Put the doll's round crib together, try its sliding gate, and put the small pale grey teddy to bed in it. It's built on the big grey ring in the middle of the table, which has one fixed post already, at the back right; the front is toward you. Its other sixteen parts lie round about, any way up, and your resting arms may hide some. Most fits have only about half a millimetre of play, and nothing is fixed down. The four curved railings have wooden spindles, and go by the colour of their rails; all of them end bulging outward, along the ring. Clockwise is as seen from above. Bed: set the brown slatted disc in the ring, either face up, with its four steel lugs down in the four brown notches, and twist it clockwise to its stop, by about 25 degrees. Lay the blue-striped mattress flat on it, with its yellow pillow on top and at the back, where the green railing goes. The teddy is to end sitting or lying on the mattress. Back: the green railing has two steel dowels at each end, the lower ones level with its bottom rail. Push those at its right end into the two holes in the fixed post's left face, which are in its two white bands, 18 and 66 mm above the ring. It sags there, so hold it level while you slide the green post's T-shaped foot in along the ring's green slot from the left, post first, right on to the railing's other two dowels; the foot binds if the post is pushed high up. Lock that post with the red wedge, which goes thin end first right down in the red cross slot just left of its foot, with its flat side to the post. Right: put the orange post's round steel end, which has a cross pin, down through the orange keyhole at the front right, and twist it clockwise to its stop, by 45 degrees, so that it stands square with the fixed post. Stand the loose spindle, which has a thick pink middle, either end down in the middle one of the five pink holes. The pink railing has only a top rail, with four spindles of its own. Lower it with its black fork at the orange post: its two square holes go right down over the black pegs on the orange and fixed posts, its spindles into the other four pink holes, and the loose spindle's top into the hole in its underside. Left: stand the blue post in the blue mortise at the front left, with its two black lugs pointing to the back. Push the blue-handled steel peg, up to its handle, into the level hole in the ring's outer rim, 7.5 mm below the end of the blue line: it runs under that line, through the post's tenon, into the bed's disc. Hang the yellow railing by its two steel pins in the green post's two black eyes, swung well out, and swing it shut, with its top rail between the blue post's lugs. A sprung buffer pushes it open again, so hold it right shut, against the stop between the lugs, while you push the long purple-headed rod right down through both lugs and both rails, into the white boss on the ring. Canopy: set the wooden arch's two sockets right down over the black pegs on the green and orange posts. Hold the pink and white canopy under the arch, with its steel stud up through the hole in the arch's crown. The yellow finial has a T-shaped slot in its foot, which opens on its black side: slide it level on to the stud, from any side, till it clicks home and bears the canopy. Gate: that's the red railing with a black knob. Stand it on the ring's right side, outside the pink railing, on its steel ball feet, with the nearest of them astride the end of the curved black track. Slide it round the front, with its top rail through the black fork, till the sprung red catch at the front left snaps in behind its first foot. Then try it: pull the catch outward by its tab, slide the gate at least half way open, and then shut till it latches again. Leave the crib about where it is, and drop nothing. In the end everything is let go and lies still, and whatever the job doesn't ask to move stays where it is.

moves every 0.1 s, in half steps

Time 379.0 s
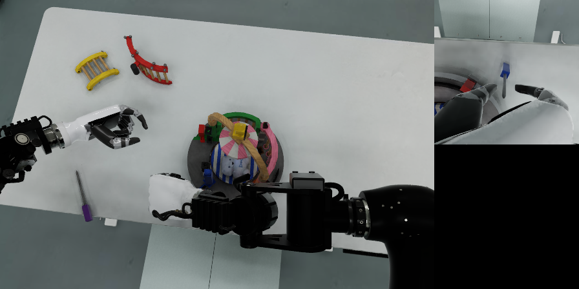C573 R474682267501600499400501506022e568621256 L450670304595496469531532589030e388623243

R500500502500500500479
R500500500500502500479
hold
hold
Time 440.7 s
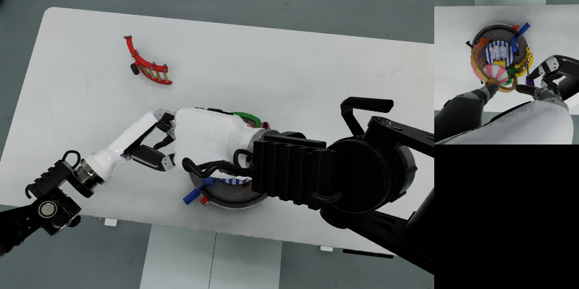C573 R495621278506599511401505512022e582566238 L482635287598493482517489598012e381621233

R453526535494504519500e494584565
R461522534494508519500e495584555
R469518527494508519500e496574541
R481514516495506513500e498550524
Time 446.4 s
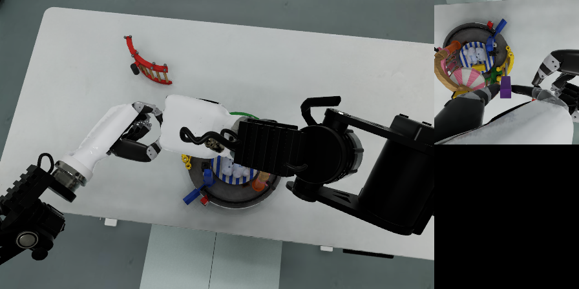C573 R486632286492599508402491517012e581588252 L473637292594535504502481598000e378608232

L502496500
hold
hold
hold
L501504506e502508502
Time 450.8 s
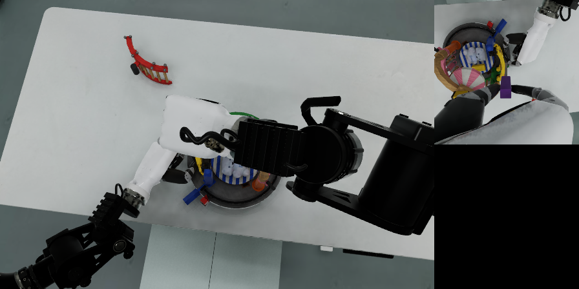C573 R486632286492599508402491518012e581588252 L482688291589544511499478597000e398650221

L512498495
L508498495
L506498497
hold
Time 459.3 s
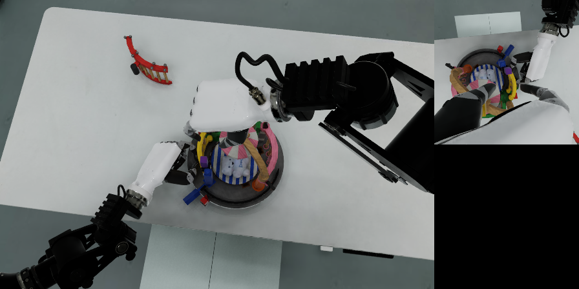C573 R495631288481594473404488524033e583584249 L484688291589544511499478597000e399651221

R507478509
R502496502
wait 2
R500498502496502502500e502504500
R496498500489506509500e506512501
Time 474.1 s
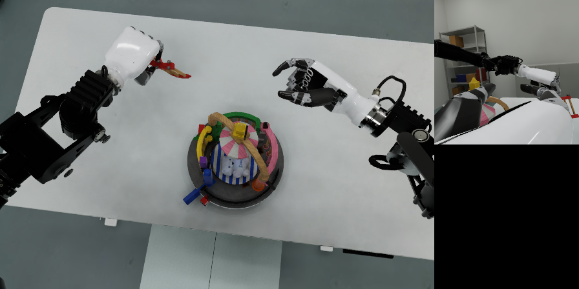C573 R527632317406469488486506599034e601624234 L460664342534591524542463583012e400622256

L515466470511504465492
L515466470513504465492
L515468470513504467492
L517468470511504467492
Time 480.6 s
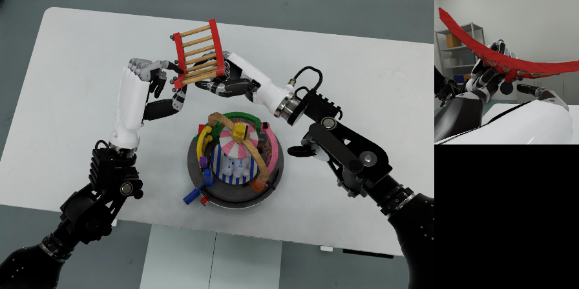C573 R489634324406470487484508598025e581629249 L481633316594489532472420554012e411655231

hold
R502500502500502500471
R502502502500502500471
R502502502500500500489
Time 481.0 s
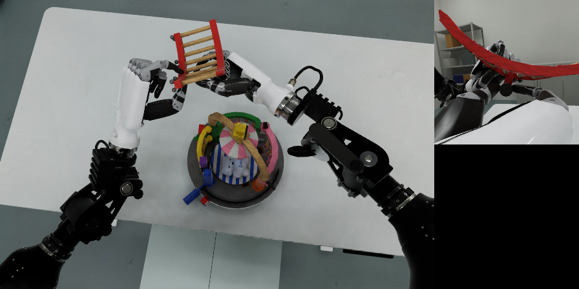C573 R489634324405470487484507598014e581629249 L481633316594489532472420554012e412655231

R502502502500500500489
R500502502500502500489
hold
hold
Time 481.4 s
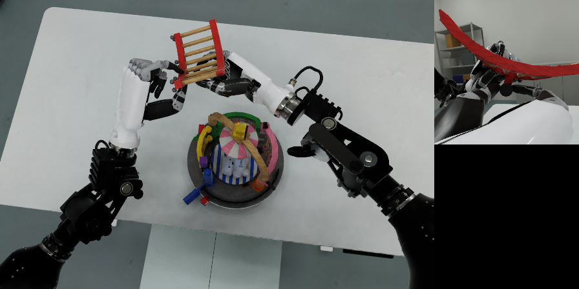C573 R489634324405470487485507599014e581629248 L481633316594489532472420554012e412655231

hold
hold
L498500500500500500522
L498500500500500500522
L500500500500500500514
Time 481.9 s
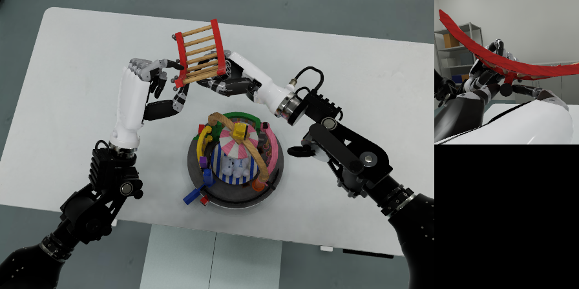C573 R489634324405470488486507599014e581629248 L481633316594489531472420554024e411655231

R498498496
R498498496
hold
hold
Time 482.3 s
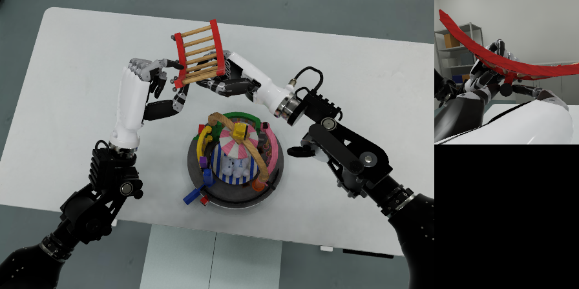C573 R489634324405470488485507599014e581629248 L481633316594489531472420554024e411655231

L488500497
L477502492
L471506491
L481506494e511516469
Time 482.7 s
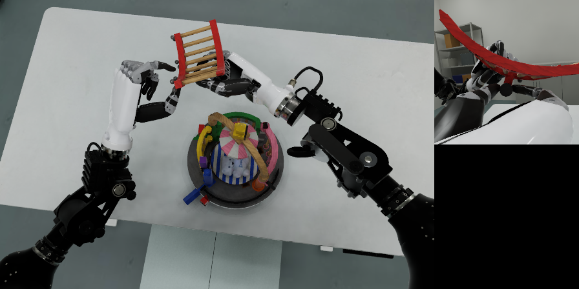C573 R489634324405470488485507599014e581629248 L477632315594489532472420553024e409655228

L466482481493500495500e503518449
L450466463485500485500
L433452456482500484506
L433450456483500486506
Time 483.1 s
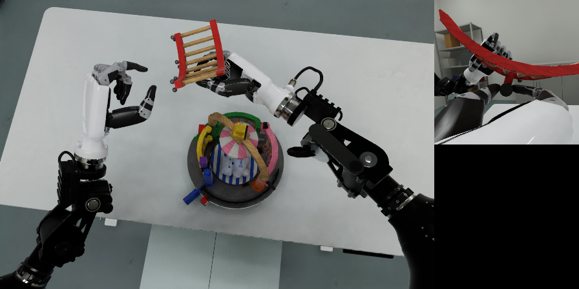C573 R489634324405470488485507599014e581629248 L466623308593482533464428560027e405655218

L435446454483500486507e469492433
L435446454481500486505e475490432
L437450454480500484506
L437448454483500486505
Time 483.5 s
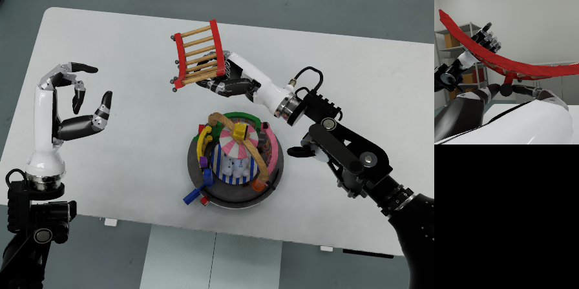C573 R489634324405470488485507599014e581629248 L452610300590475537456441568031e399653207

L465472471489502493500
L495498488
L500506500
hold
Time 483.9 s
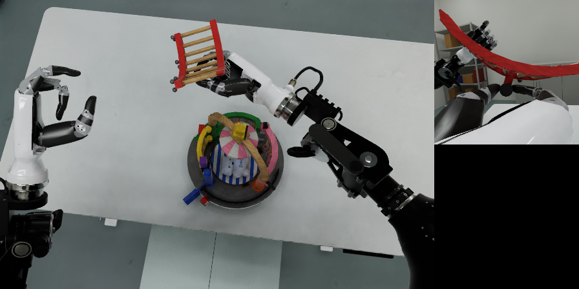C573 R489634324405470488485507599014e581629248 L450608297589474537455444570032e396650203

hold
Le500500500
L502504502498500498500e500500502
L502506504495502494500e498498502
L503506506491504493500e496498504
L503508506489506491500e494496505
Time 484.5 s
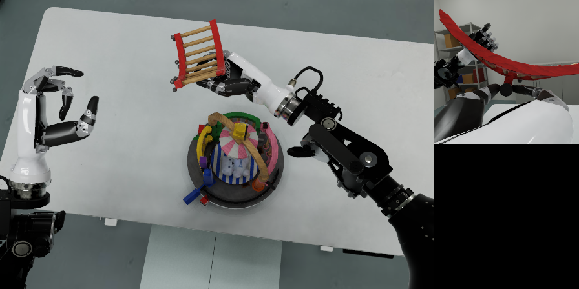C573 R489634324405470488485507599014e581629248 L450609298589473536455450574032e395650203

L505510506489508489500e494496505
L507512507487508487500e493494507
L507516509485508485500e493494509
L507518511482510484500e491494509
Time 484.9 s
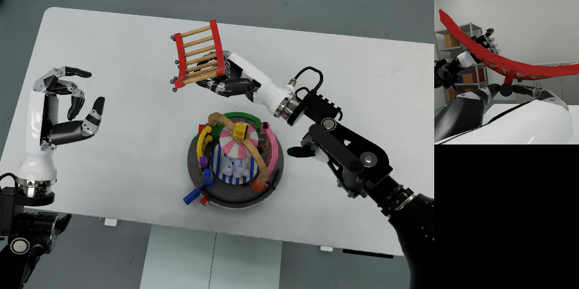C573 R489634324405470488485507599014e581629248 L451612299588467534455463581032e394649204

L507524511478510482500e491492509
L509528511476512482500e489490509
L511530511474512480500e489490511
L513536511472512481500e489490511
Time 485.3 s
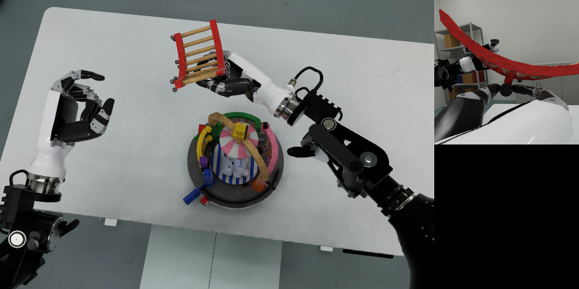C573 R489634324405470488485507599014e581629248 L453618301586460533459486590032e392647206

L513538511470512479500e487488511
L513542511466512479500e487488513
L515546507464512479500e487486513
L518550504464514477500e487486513
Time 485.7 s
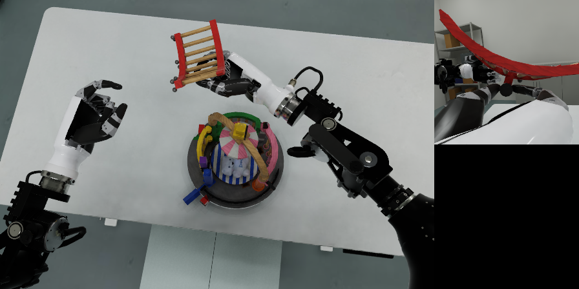C573 R489634324405470488485507599014e581629248 L456627302582455536468517593032e389644208

L518552502462512478500e487484513
L518554498460512478500e487484513
L520556494458512478500e485482514
L519560490456512480500e485482514
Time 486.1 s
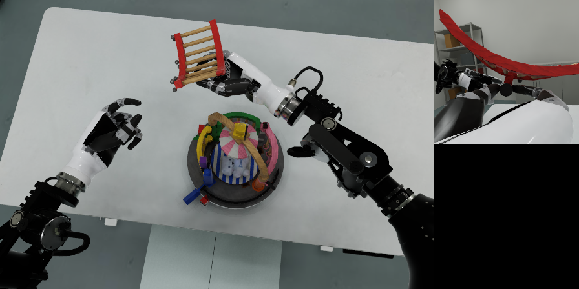C573 R489634324405470488485507599014e581629248 L460636301578453543480546587032e387642210

L519560488454510480500e487482513
L518560482452510479500e487482513
L518558478452508479500e487480513
L516558474452508481500e485478514
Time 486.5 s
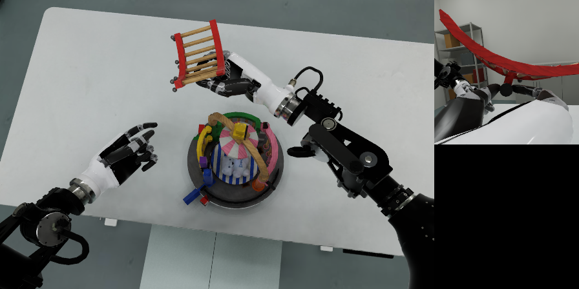C573 R489634324405470488485507599014e581629248 L464650297573459555498579561032e384638213

L513556471452506481500e487478513
L511552469450504479500e487478513
L511548465450504479500e487478513
L508544463450504481500e489478511
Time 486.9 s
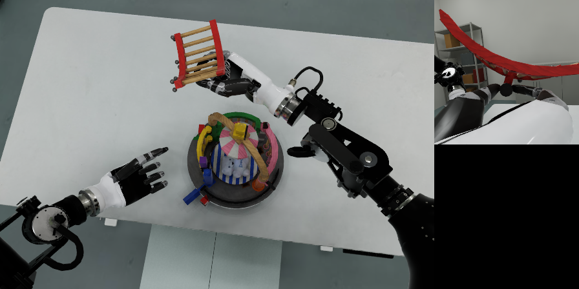C573 R489634324405470488485507599014e581629248 L466660290569471566514595527032e382633215

L506540461450502481500e489478511
L506534461452500481500e489476511
L502530464452498481500e489476511
L501524466452496481500e491476511
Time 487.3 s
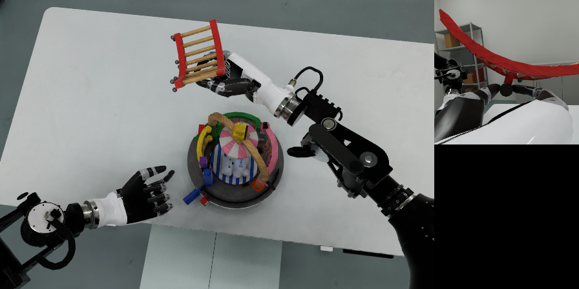C573 R489634324405470488485507599014e581629248 L467667283565486575530595491032e379629217

L499520466454494482500e491478509
L497514468454494482500e491478509
L495510472454494480500e491478509
L494506478458490482500e493478509
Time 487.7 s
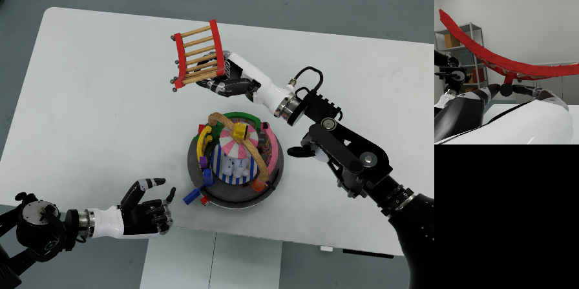C573 R489634324405470488485507599014e581629248 L466670277560504580545581462032e378625219

L494504480460488484500e493478509
L492500485460488484500e493478507
L491498489462488482500e495478507
L489496493466488483500e495480507
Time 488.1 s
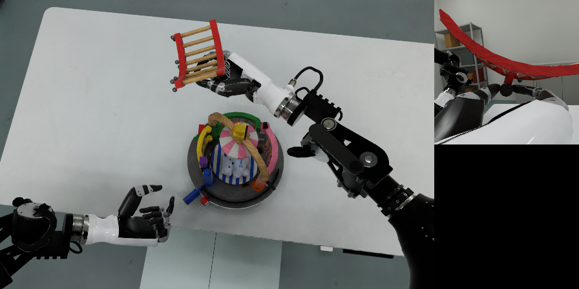C573 R489634324405470488485507599014e581629248 L465671274554521581559560445032e376620220

L488494499468486485500e494480505
L488494501468484485500e494480505
L486494503470484485500e496482504
L486492505475486486500e496482502
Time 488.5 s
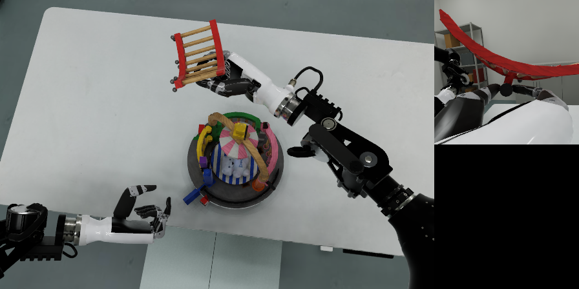C573 R489634324405470488485507599014e581629248 L462670274548534581571538442032e376617221

L487492507477486488500e496484502
L487492507479486488500e496484502
L485494510481486490500e498486502
L485494512483488492500e498488502
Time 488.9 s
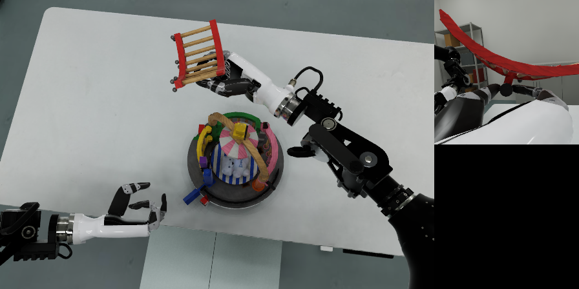C573 R489634324405470488485507599014e581629248 L459669275543542580579524444032e375614221

L489494509485490491500e498490502
L489496509487490493500e498490502
L491496509491490495500e498492502
L493496509493494495500e500494502
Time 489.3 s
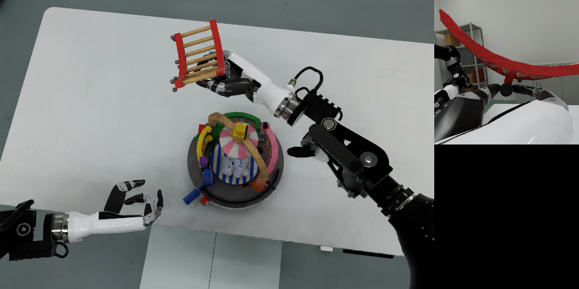C573 R489634324405470488485507599014e581629248 L457669276540548579585514449032e375612221

L496496504496496496500e500496502
L496496504e500498500
Le500498500
hold
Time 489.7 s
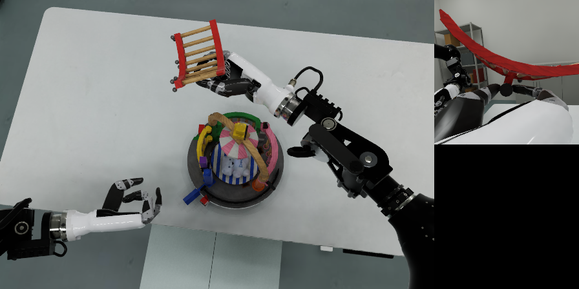C573 R489634324405470488485507599014e582629248 L456669277539548579586513450032e375612221

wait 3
R506494497502496496490e506492499
R519478486507490487490e524474498
R539456472514484475490e546450494
R560442456518478460490e565428484
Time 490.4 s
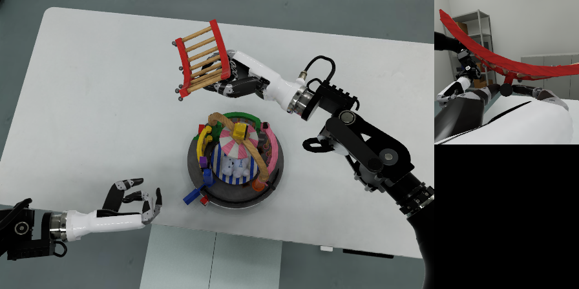C573 R493630318404484477476505597014e587622247 L456669277539548578586513450032e375612221

R585440443523476448490e573412471
R608444435528480435490e578402454
R628454433531486427490e576402438
R645462438533492424490e567410427
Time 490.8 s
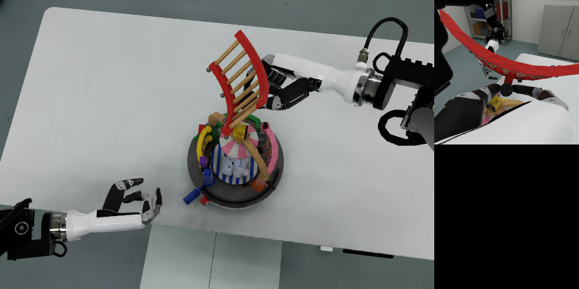C573 R514621304413534464463503593014e601605238 L456669277539548578586513450032e375612221

R652470447533500426490e556424420
R643472458530506433490e543440423
R617474468523508448490e530458437
R575482483515506468490e516476460
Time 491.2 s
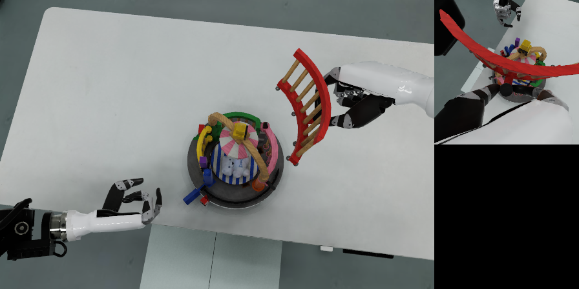C573 R538618295436573476466502594014e609594225 L456669277539548578586513450032e375612221

R532492495505504489490e506492483
R506498499
hold
hold
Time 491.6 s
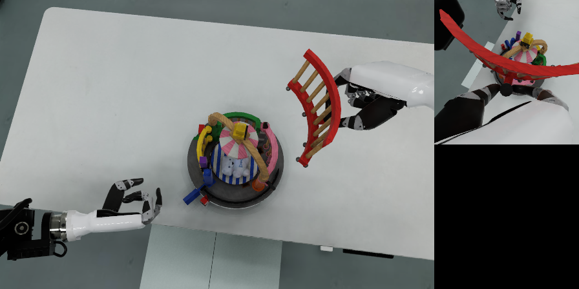C573 R540617295437575477467501594014e610593223 L456669277539548578586513450032e375612221

hold
R502508504500502498490e500502502
R505536514500504496490e499512506
R507572525499506492490e499526512
R505606528497506488490e498538516
